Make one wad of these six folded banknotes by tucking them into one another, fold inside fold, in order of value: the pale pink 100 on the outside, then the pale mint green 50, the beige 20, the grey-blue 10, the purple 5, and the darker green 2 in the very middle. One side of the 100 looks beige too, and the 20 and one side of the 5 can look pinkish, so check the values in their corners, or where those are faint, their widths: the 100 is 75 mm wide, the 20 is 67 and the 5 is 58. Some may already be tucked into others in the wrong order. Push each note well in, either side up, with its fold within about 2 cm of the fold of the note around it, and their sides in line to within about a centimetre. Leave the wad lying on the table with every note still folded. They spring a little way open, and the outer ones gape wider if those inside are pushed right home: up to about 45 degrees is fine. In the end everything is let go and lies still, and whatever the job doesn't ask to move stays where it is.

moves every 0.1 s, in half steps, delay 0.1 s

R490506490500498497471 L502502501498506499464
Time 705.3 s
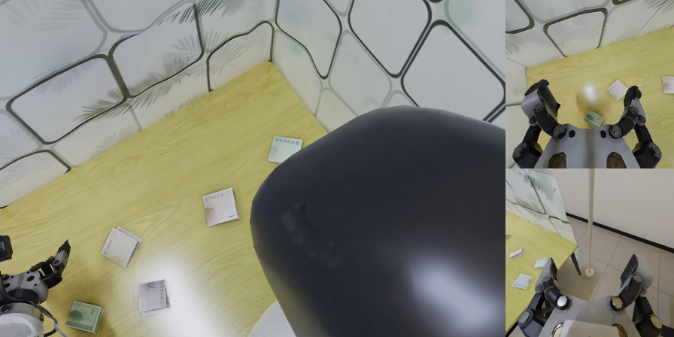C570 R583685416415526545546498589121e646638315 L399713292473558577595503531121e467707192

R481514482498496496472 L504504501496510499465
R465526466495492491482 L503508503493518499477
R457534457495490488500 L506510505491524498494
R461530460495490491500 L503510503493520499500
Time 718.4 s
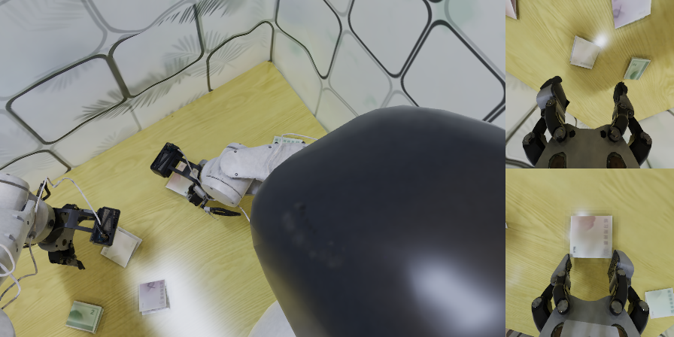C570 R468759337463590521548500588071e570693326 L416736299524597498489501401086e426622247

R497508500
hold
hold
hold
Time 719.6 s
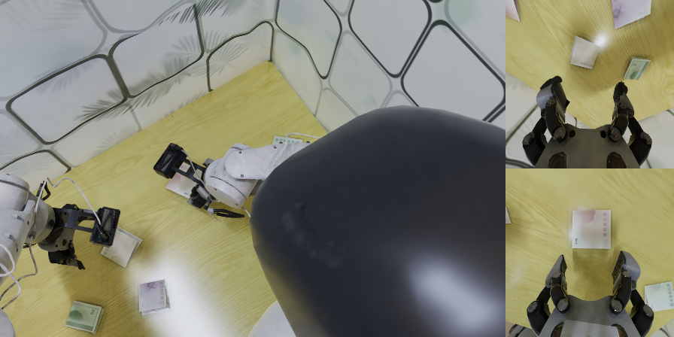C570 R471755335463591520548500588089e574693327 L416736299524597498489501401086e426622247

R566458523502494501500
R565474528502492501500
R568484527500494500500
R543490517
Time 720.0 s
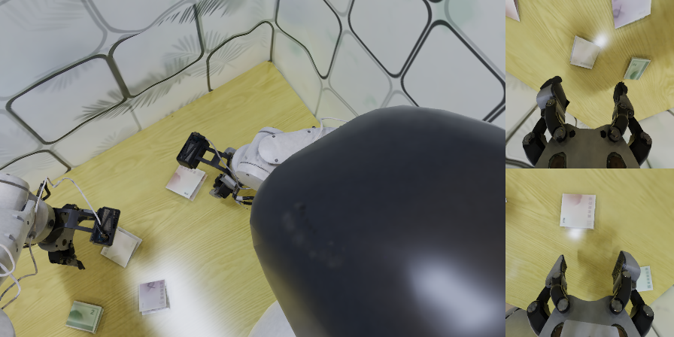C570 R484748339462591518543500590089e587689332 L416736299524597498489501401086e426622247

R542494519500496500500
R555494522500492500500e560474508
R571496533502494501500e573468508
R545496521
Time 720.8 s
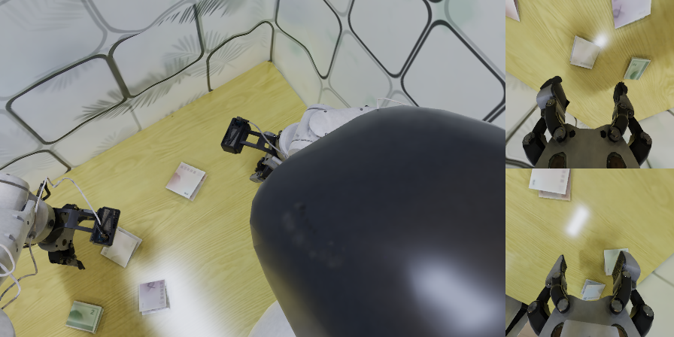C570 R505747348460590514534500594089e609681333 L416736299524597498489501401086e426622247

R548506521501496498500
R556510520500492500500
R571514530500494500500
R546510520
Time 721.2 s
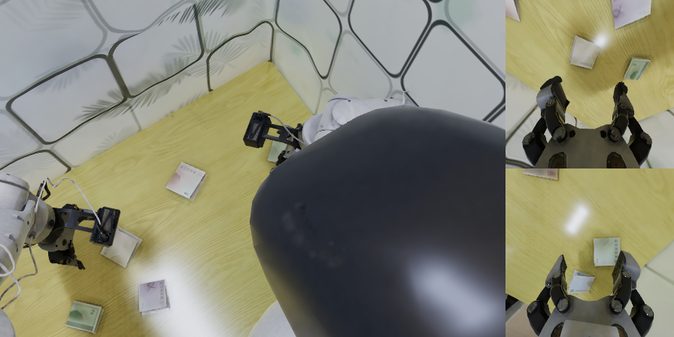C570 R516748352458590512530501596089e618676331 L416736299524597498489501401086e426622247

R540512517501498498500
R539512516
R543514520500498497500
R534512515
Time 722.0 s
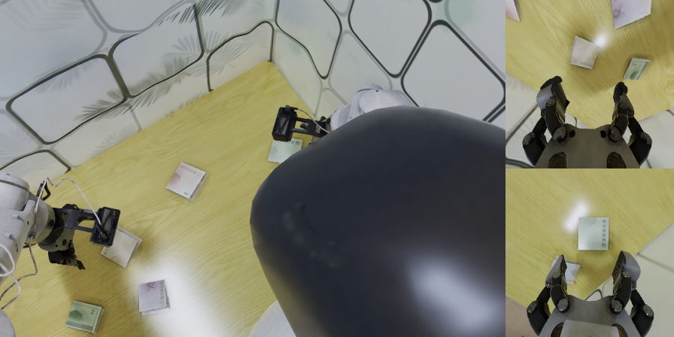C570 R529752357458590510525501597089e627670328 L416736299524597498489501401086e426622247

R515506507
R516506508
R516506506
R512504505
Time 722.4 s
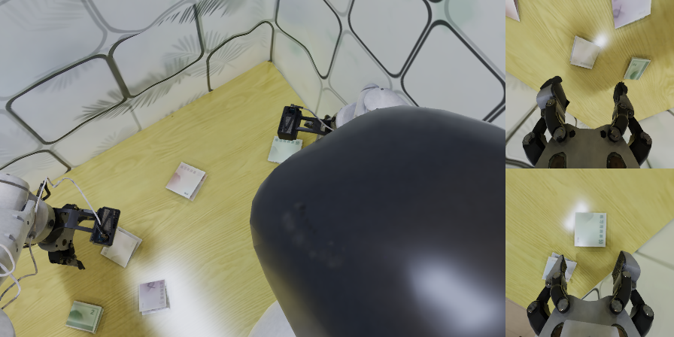C570 R532753358458590510524501597089e629669328 L416736299524597498489501401086e426622247

R506502502
hold
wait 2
R496508499
R491516498
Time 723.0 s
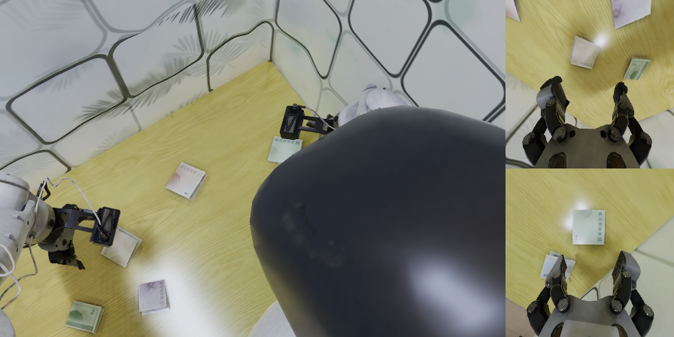C570 R533753359458590510525501597089e629669328 L416736299524597498489501401086e426622247

R485522496
R487524497
R487520497
R490516500
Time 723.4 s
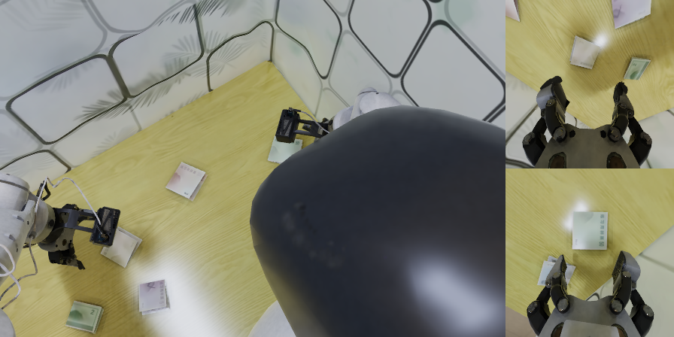C570 R531757358458590510525501597089e627671328 L416736299524597498489501401086e426622247

R490514500
R494508498
R494508498500502500495
R493512502500502500495
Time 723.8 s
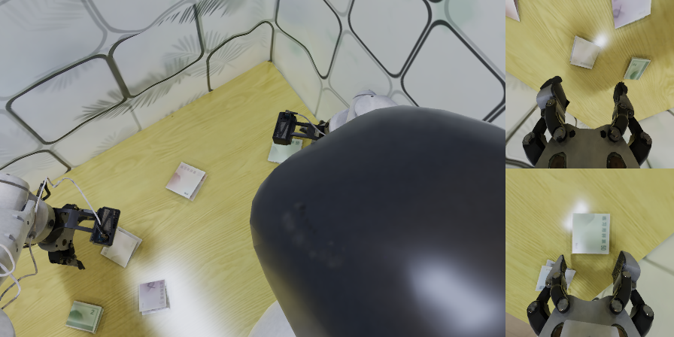C570 R529760358458590510525501597089e625673328 L416736299524597498489501401086e426622247

R492514501500500500492
R496508499500498500492
R497502497500498500492
R497500500503500500492
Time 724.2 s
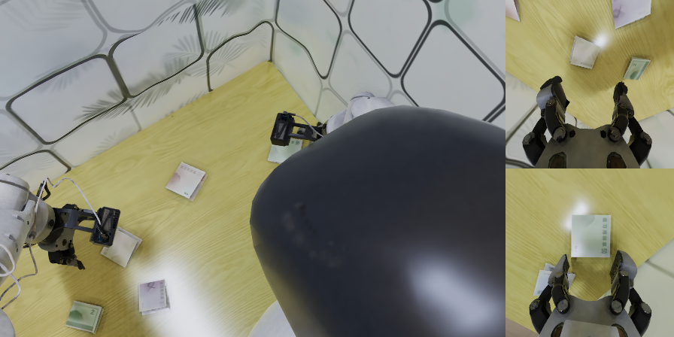C570 R528762359458590510525501597079e624674328 L416736299524597498489501401086e426622247

R499500502503500500492
R498500496500498500492
R498500496499498502492
R498500499500500500492
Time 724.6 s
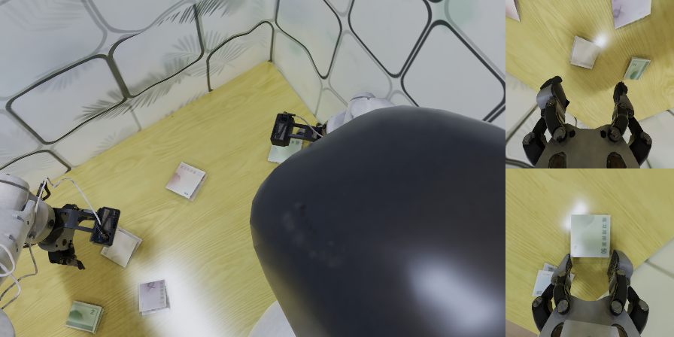C570 R528762359458590511525500597068e624674328 L416736299524597498489501401086e426622247

R500500500500502500492
R500500500500500500492
R500500500500500500495
R500500500500500500495
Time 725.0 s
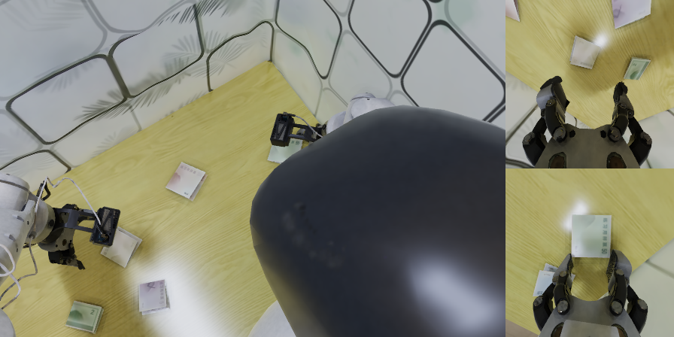C570 R528762358458590511525500597065e624675328 L416736299524597498489501401086e426622247

R499500502500500500506
R500488500 L502500501498506499500
R500478500500504500500 L503502503498510499500
R499452502500508500500 L505506507500522500500
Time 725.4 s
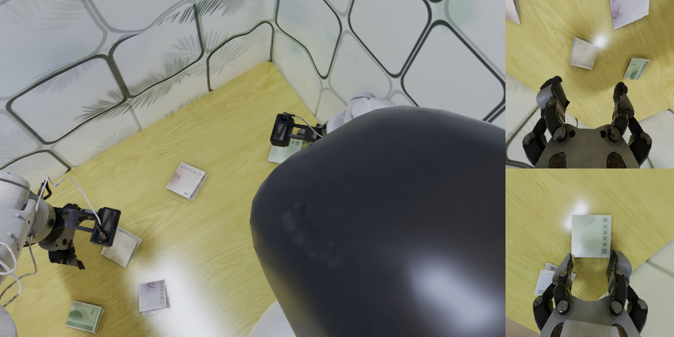C570 R528761358458590511526500597065e625674328 L417736299524597497486500401086e426623248

R497434500500510500500 L508510506500532497500
R487428487502510501500 L508510509500534497500
R479434472502508501500 L505512507498532499500
R482454472 L503508505498522499500
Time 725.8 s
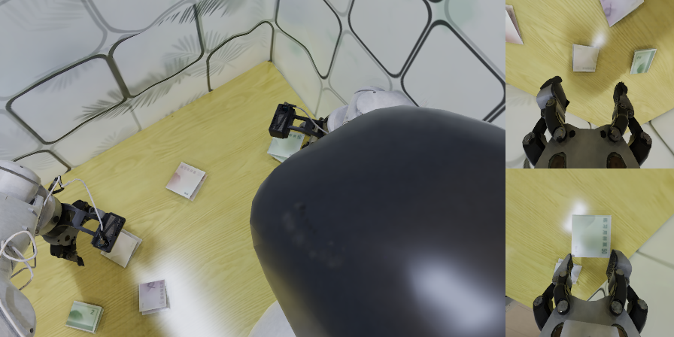C570 R527749356460591514533500594065e626671329 L418738301525596491464501407086e429625252

R477466465500502500500 L503508505498520499500
R474470453 L503508505498524499500
R462466443500502503500 L506508505498526499500
R463478441 L505508504498524499500
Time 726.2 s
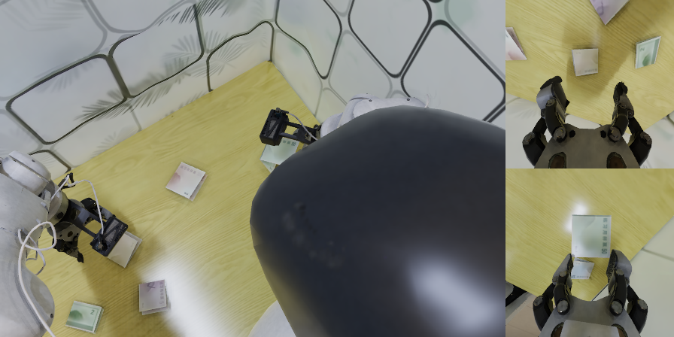C570 R522742348461591515536500593065e625672330 L420739302524596486448501414086e432628256

R462488435500502500500 L506508505498524499500
R462492433 L506508505498526499500
R459496433498502499500 L505508507498526499500
R459502433 L503508505498526499500
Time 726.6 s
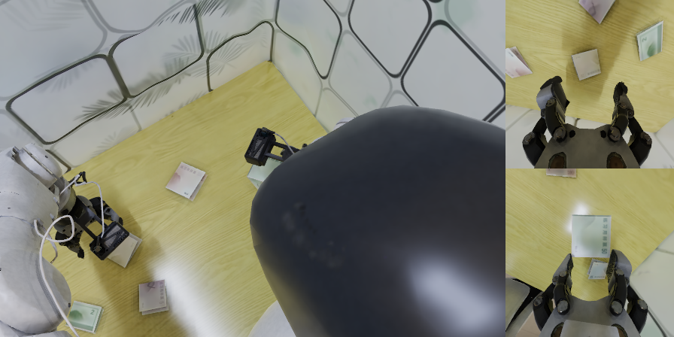C570 R515739336462591516539500592065e619676331 L421741303522596481433501426086e435630260

R459506430499502502500 L506508505498526499500
R476504457 L503506503498514499500
R471510463498500499500 L503506505497516500500
R458518463500504497500 L503508505497528500500
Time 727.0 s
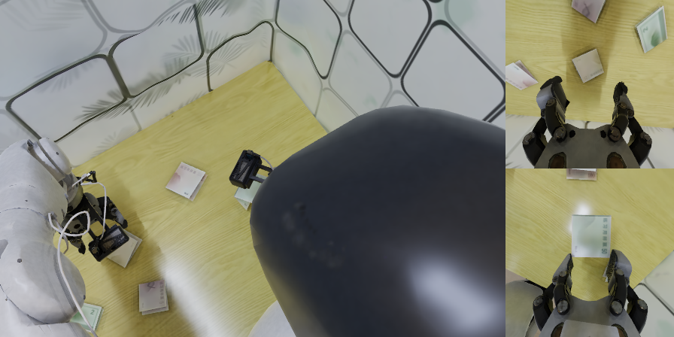C570 R509740326462591517541500591065e610682332 L422742304520595477422501437086e437633263

R458516463 L508508506498524499500
R455522489500504500500 L506508505498524499500
R446532512500508500500 L505508507497530500500
R456526513500506500500 L506506505497524500500
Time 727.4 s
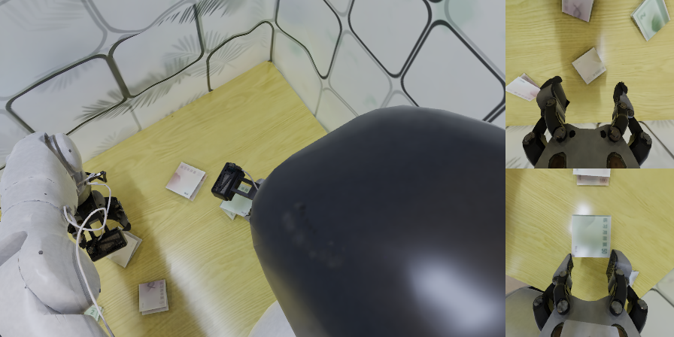C570 R499745321463591518544500590065e600687332 L424743305516595472411501454086e440636265

R463530516500506500500 L506508505498524499500
R462536521 L503508505498530499500
R472532516 L506508505497522500500
R482522509 L506508505497524500500
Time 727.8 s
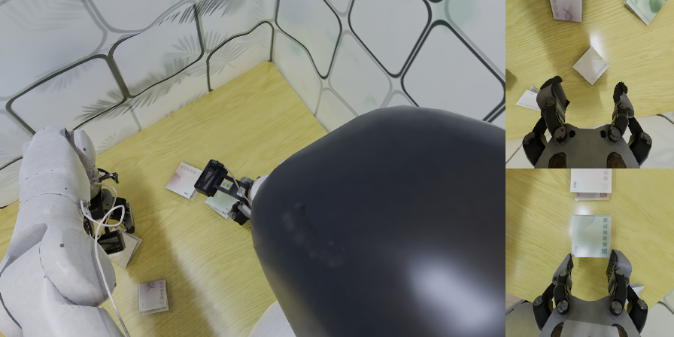C570 R492751325463591519546500589065e592691330 L425745306510594468404501471086e444638268

R486522507 L508510506497536500500
R493514505 L511510509497540500500
R499506502 L510510510497538500500
Re500512490 L508510509496538502500
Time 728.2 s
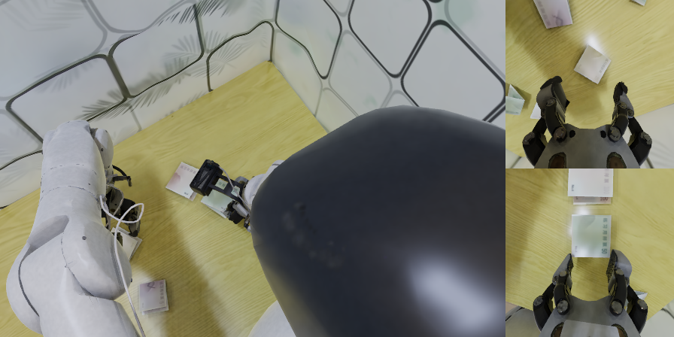C570 R489754326464591519547500588065e590692329 L427746308502593465400501497086e448640271

Re502512488 L510512510496538502500
L511512509497536500500
L506510508497532500500
L506506502497524500500
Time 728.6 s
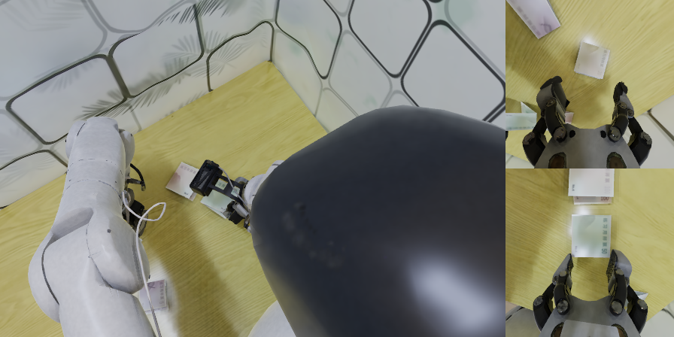C570 R489754326464591519547500588065e590694328 L428748310491593463403500524086e453641273

L506506505497522500500
L506506505496526502500
L505506507499522502500
L506506502499516502500e497502497
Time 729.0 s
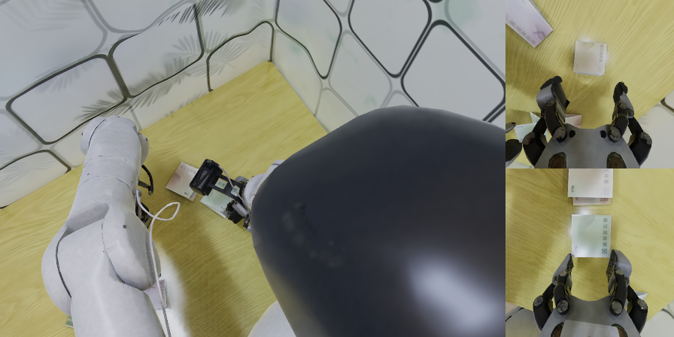C570 R489754326463591519547500588065e590694328 L430750312484592464409500540086e456641275

L502502501499514502500e493502496
Re501508493 L510504500500506497500
Re501508493 L504502498
hold
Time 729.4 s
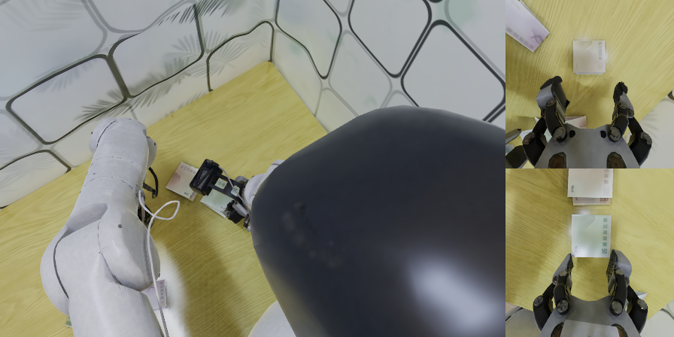C570 R489754326463591519547500588065e590694327 L430750312481592465412500547086e456641275

hold
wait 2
R495504503
R491510505500502500500
R478520511
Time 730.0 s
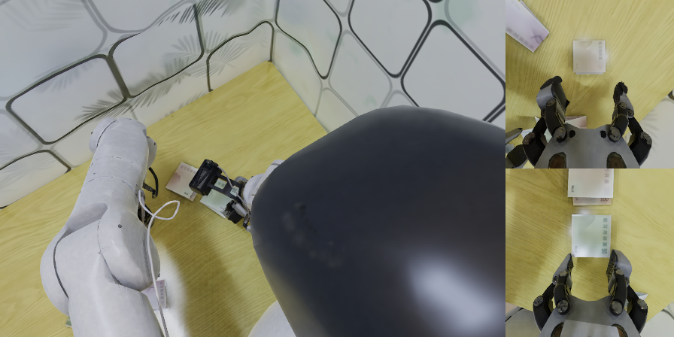C570 R489755326464591519547500588065e589695327 L430750312481592465412500548086e456641275

R467526515
R458522520
R454514524
R470504517
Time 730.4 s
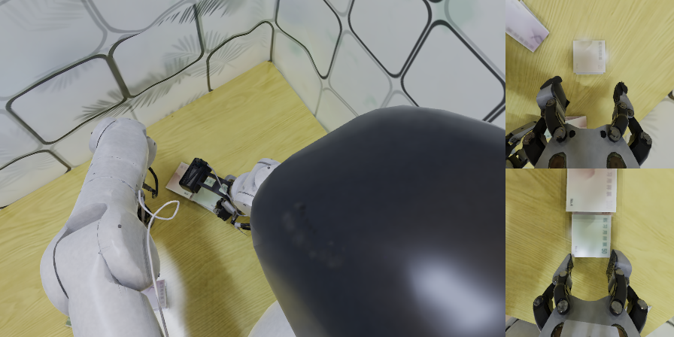C570 R482760329464591519547500588065e584696325 L430750312481592465412500548086e456641275

R475502515
R470504517
R469500519
R476498514
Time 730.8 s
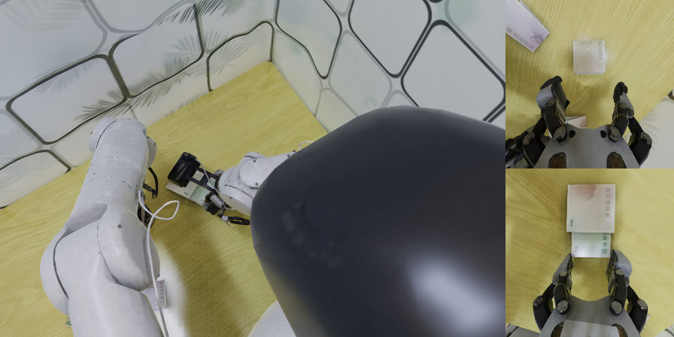C570 R476761332464591519547500588065e578696325 L430750312481592465412500548086e455641275

R481498510
R482498509
R485498509
R486498507
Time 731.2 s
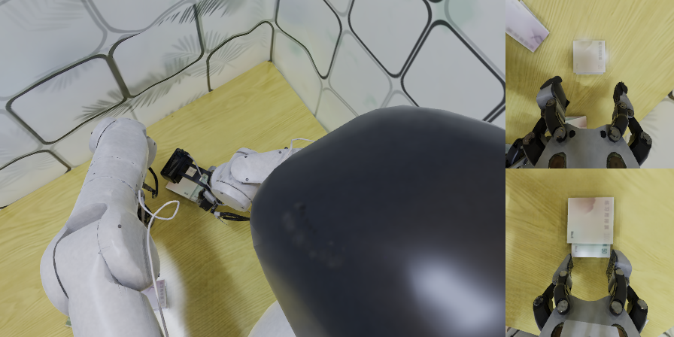C570 R473761334464591519548500588065e574696325 L430750312481592465412500548086e455641275

R486498507
R485498509
R489498507
R495498503
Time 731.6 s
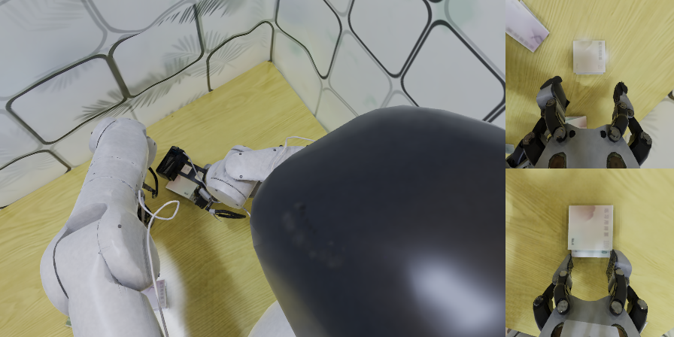C570 R471761336464591519548500588065e572695325 L430750312481592465412500548086e455641275

hold
hold
R498498499500500500519 L498510496
R500498500500500500519 L496518492
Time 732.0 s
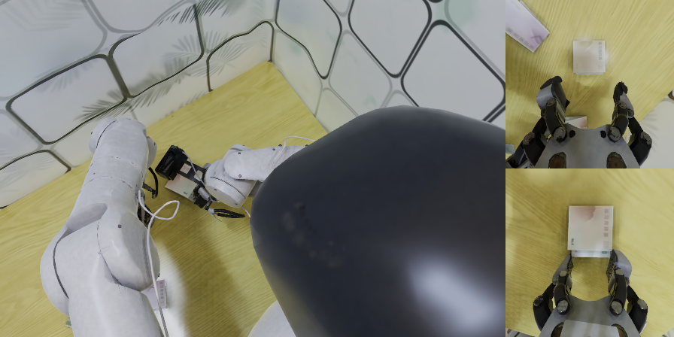C570 R470761336464591519548500588067e572695325 L430750312481592465412500548086e455642275

R503496500500500500513 L494528485
R505496497 L491532482
R515480494 L493530484
R523466491 L496524489
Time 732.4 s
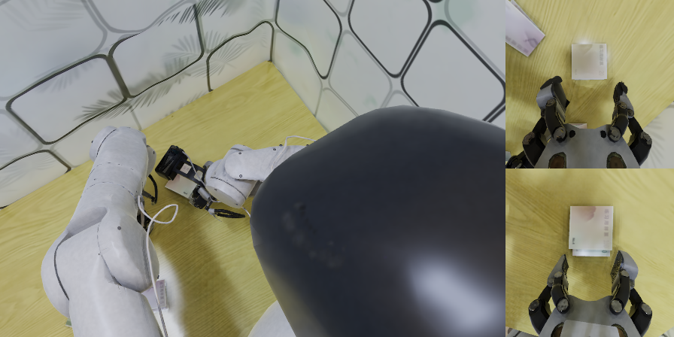C570 R471760335464591519548501588083e573695325 L429756309481592465412500548086e455644274

R533452504502498501500 L497516495
R542448519503496503500 L495510496
R530466520 L496506499e489508494
R530482530502496501500 L497502500500500500495e489508494
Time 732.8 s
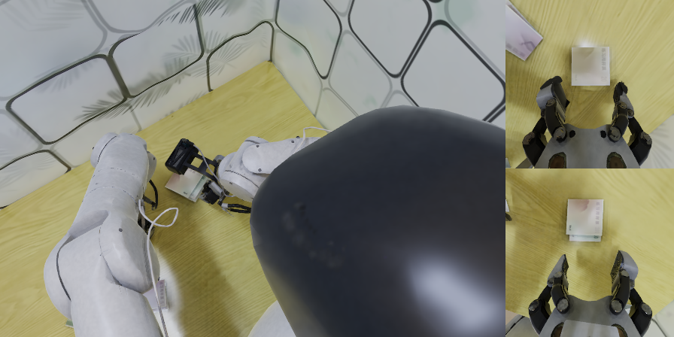C570 R477751337463591519547500589083e580692329 L428758308481591464412500548086e454646274

R540488543502492501500 L504502501501498498495
R547486556502494501500e553472523 L502502501501500498492
R547488554500494503500e553472520 L500502500500500500492
R547490559503494503500 L500500500500500500492
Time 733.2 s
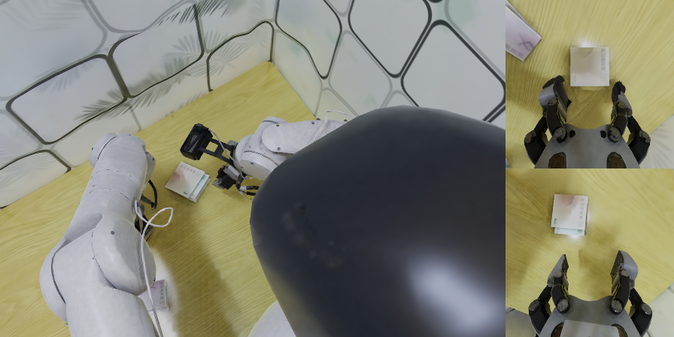C570 R485748345461590517542501591083e589689332 L429759308481592465412501548078e453647273

R549492561503494503500 L500500500500500500492
R531494538 L502500501500500500492
R532496537502496501500 L500500500500500500492
R538496545500492503500 L500500500500500500492
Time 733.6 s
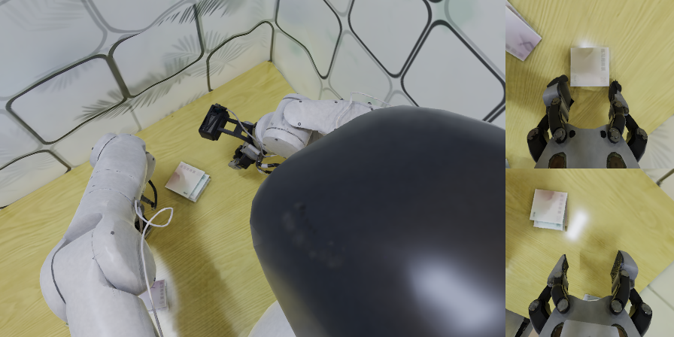C570 R492747354458589517537500593083e597685334 L429759308481592465412501548067e453647273

R551494560502496501500 L500500500500500500492
R535498539 L500500500500500500492
R532496539502496501500 L500500500500500500495
R539494547500492503500 L500500500500500500495
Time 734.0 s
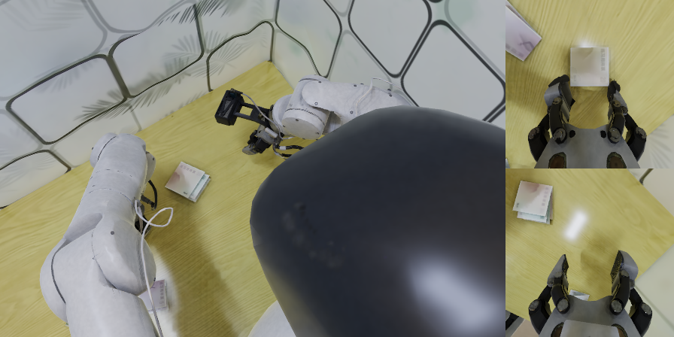C570 R499746363456588515533500594083e604682334 L429759308481592465412501548064e453647273

R553494564502496501500 L500500500500500500506
R534496541
R528496536502498501500
R526494532
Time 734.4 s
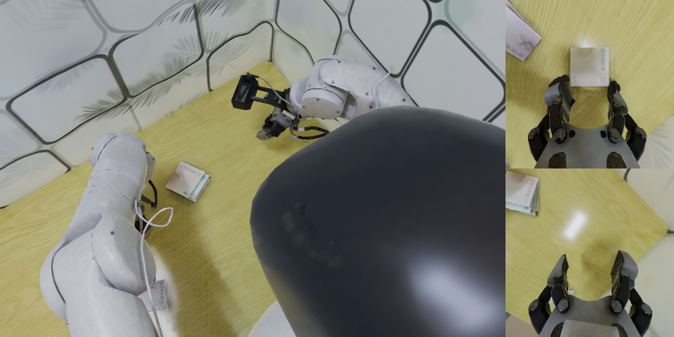C570 R507745372454588513529500596083e609679335 L429759308481592465412501548064e453647273

R532496539502498501500
R523496529
R521498525
R513498519500498500500
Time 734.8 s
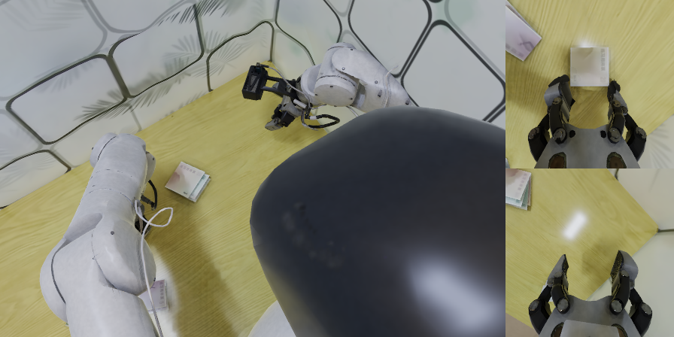C570 R511744377453587513526500596083e611677335 L429759308481592465412501548064e453647273

R513498516
R511498515 Le491504495
R511498515 Le491504495
R511498512 L504502501
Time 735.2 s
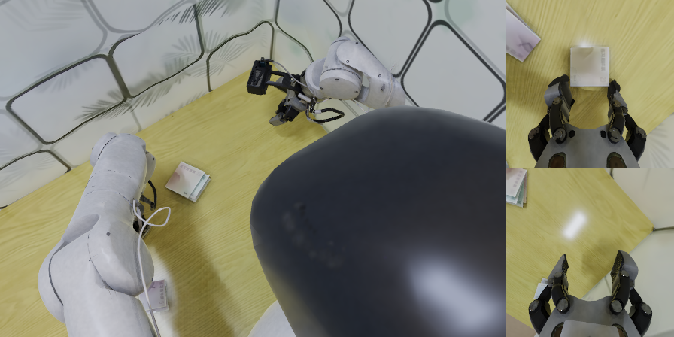C570 R513743380452587512525501597083e612676335 L428759308481592465412500548064e453647273

R511498512502498501500
R510498510
R506500508
R502500504
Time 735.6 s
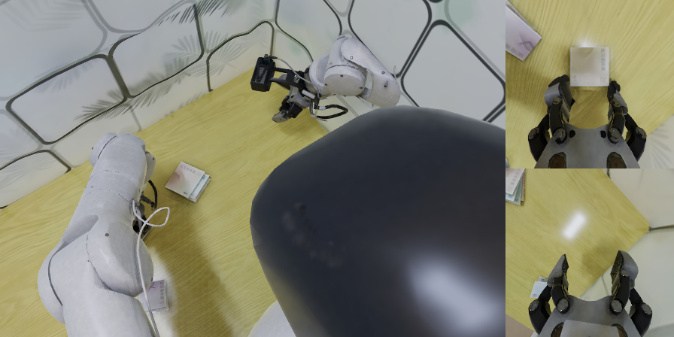C570 R515743382452587512524500597083e613676335 L429759308481592465412501548064e452647273

hold
hold
hold
L498488499500494500500
L498476499500490500500
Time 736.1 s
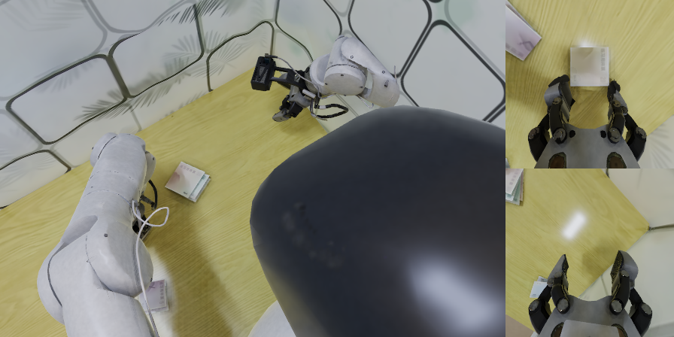C570 R515743382452587512524500597083e613675335 L429758308482592464412501547064e452647272

L502450501500482500500
L504432501500474500500
L506434505502468501500
L513444506503464500500
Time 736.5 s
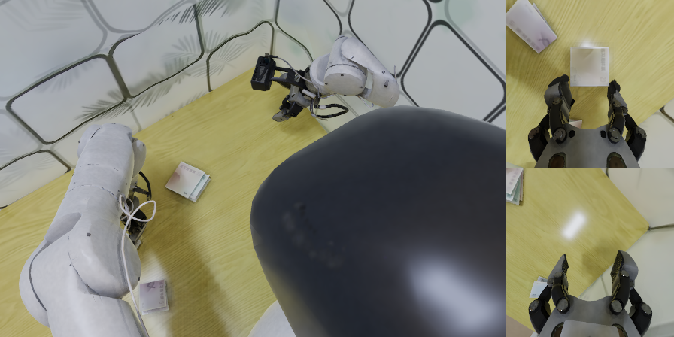C570 R515743382452587512524500597083e613675335 L429748307487591461405500532064e449641272

L522462505501464498500
L523472503500462500500
L526478506500462500500
L523476506500462500500
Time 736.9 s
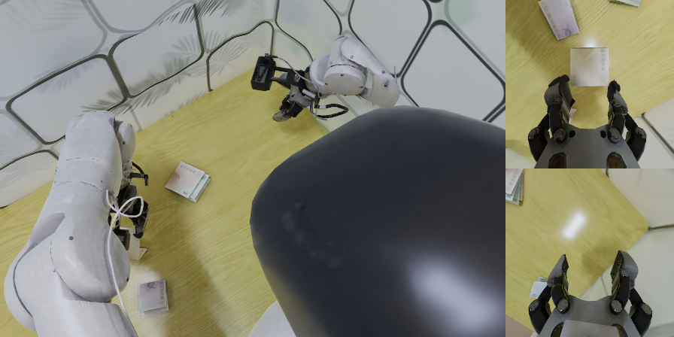C570 R515743382452587512524500597083e613675335 L434741308499591459400500505064e448637271

L513484506501478498500
L502494504
hold
hold
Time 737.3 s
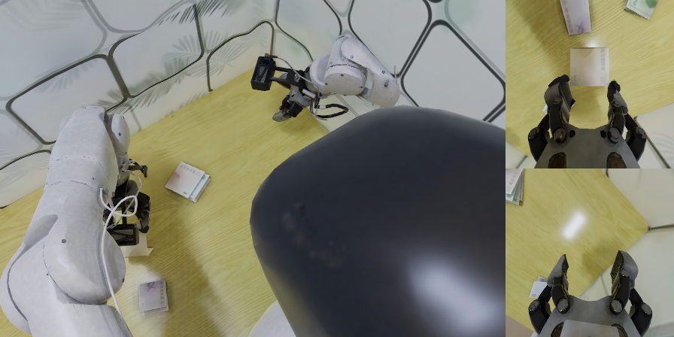C570 R515743382452587512524500597083e613675335 L436739308504591460400501491064e446636270

hold
L513490503500484500500
L523482503500468500500
L526484503500462500500
L524490502500462500500
L524496502500462500500
